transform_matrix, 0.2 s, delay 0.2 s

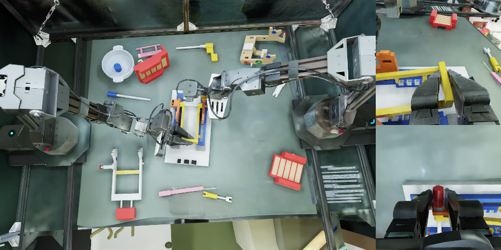R 78 -79 45, 4 12 -99, -99 16 -2, 16. L -49 8 70, -24 -93 -26, -96 21 16, 10. Camera -204 20 861, 26 -1 -97, -6 -100 -1
right matrix: -0.157 -0.987 0.036 0.078 -0.980 0.161 0.121 -0.079 -0.125 -0.016 -0.992 0.045; gripper: 0.016
left matrix: 0.098 -0.965 -0.245 -0.049 -0.294 0.207 -0.933 0.008 0.951 0.163 -0.264 0.070; gripper: 0.010

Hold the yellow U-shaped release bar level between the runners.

right matrix: -0.162 -0.986 0.034 0.078 -0.978 0.165 0.131 -0.073 -0.134 -0.013 -0.991 0.045; gripper: 0.000
left matrix: 0.098 -0.965 -0.244 -0.049 -0.294 0.207 -0.933 0.008 0.951 0.163 -0.263 0.070; gripper: 0.000
